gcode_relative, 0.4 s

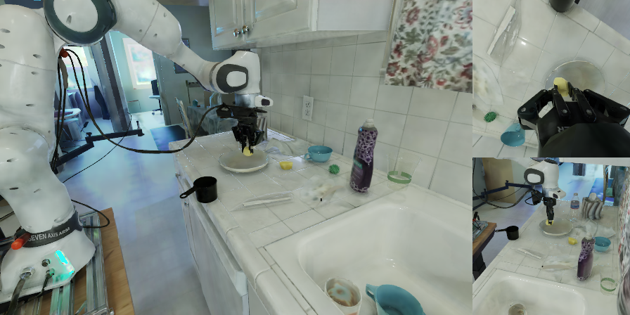R 631 -5 307, -2 1 -100, -31 95 2, 29. Camera 165 -692 630, 47 79 -39, 84 -53 -6

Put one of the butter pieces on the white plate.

G91 G1 X7.0 Y47.6 Z-10.9 A-0.2 B0.1 C-0.4 S28.9
